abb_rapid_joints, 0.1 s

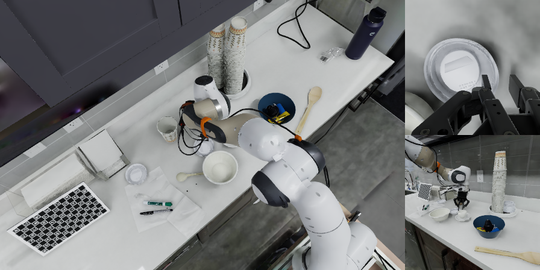R joints 3 42 -10 -82 13 113 129, 678 -18 26, -17 15 -98, 62 -75 -22, 28. Camera 202 323 1241, 36 -25 -90, -63 -77 -5
MoveAbsJ [3.2,41.7,-9.8,-82.0,13.4,113.4,129.5], vmax, fine, tool0;
g_MoveTo 28.1;

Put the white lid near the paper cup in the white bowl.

MoveAbsJ [2.8,40.9,-8.9,-84.5,14.8,116.0,127.9], vmax, fine, tool0;
g_MoveTo 27.6;
